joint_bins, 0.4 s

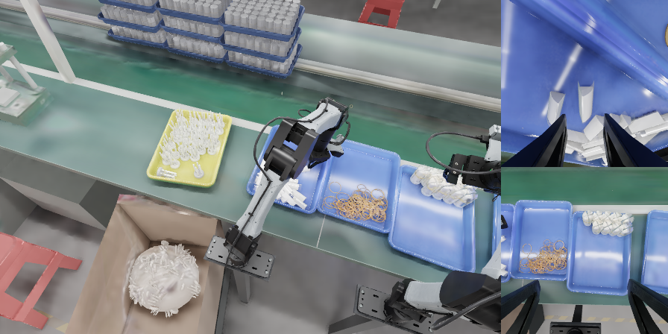R joints -12 78 98 -83 -7 -11, 282 -268 312, 47 3 -88, 3 -100 -2, 98. L joints -20 132 110 -77 -6 39, 392 109 54, -10 15 -98, -86 -52 1, 40. Camera -234 107 923, 52 18 -84, 33 -95 -1

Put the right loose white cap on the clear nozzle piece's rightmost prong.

128 128 128 128 128 128 255 127 131 112 146 128 131 92
